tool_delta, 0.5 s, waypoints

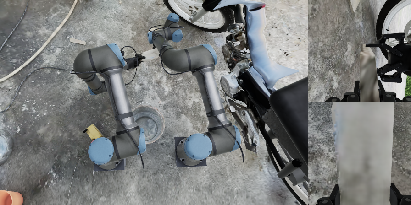R 36 1436 891, -36 88 -30, -64 0 77, 68. L -63 1373 798, 69 47 55, 36 -88 30, 25. Camera 1587, 1 95 32, 100 -1 0

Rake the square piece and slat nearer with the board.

R501501500499501500519 L499500501500500500482
